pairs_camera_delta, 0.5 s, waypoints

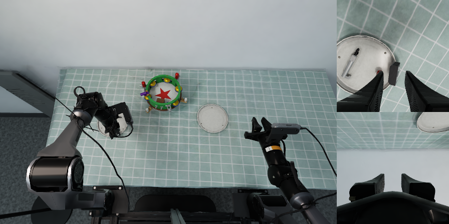R 351 35 723, 2 -70 72, -100 -2 0, 29. L -224 61 798, 10 42 90, 38 82 -43, 30. Camera 851, 0 -39 -92

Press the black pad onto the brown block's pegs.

R: position x=+0 y=+0 z=+0 rotation rx=+0.0 ry=+0.0 rz=-0.1 grip=+1 | L: position x=-14 y=+25 z=+27 rotation rx=-5.6 ry=+0.0 rz=+7.5 grip=+1
